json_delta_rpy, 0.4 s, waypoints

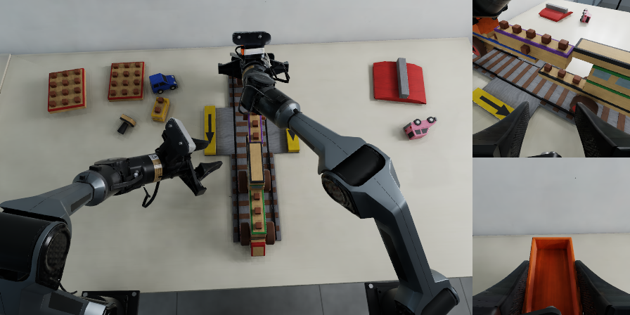R 585 -21 136, 86 0 -51, 0 -100 0, 52. L 323 86 119, 42 -76 -50, -88 -48 0, 55. Camera -25 34 827, 43 -1 -90, -3 -100 0

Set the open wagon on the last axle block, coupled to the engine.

{"right": {"position": {"x": -3.9, "y": 4.3, "z": -12.5}, "rotation": {"roll": 0.0, "pitch": 0.3, "yaw": 0.0}, "grip": 0.11}, "left": {"position": {"x": -0.1, "y": -0.2, "z": 0.2}, "grip": 0.56}}
